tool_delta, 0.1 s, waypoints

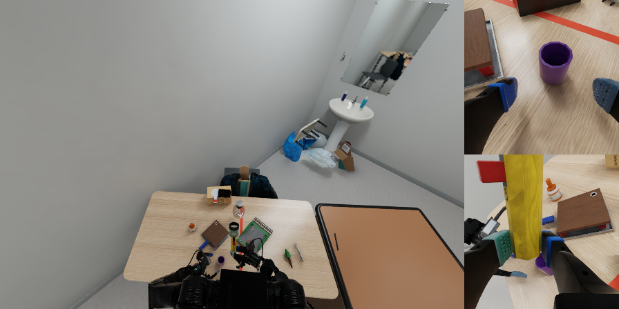R 31 1022 293, -85 29 44, 53 48 70, 30. L -75 1156 265, 76 52 39, 45 1 -89, 83. Camera 1195, 2 72 70, 100 -2 0

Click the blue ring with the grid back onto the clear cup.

R500500500501500500470 L485496476496489503501
